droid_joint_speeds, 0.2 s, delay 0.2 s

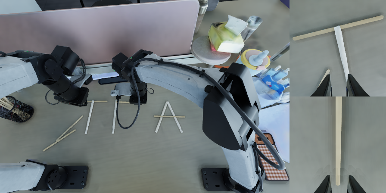R joints 48 132 108 -65 0 -41, 301 29 35, 2 3 -100, 100 -1 2, 19. L joints -11 90 61 -60 0 1, 266 258 77, 2 -1 -100, -21 -98 0, 19. Camera 60 -3 554, 44 1 -90, 1 -100 -1

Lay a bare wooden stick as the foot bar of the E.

[-0.06, -0.25, 0.06, -0.27, 0.00, -0.02, 0.80, 0.02, -0.15, -0.12, -0.03, -0.03, 0.29, 0.79]
